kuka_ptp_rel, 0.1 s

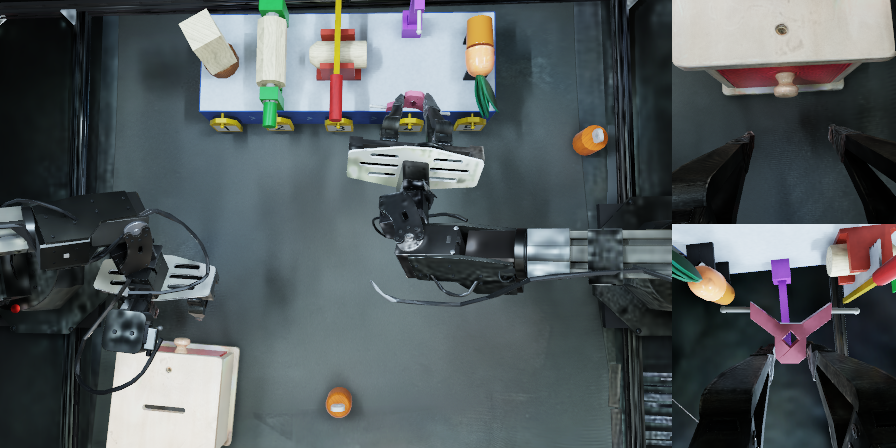R joints -2 10 13 -59 79 -66, 197 -94 204, 84 -5 -54, 9 99 6, 23. L joints 13 -10 46 144 -70 -55, -66 238 86, -57 5 -82, 7 100 1, 57. Camera -5 -37 868, 8 6 -99, 0 -100 -6

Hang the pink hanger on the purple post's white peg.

R: PTP_REL {A1 -1.66, A2 0.06, A3 0.82, A4 -3.34, A5 -1.12, A6 -0.32}
R: GRIP(12.6)
L: GRIP(57.8)
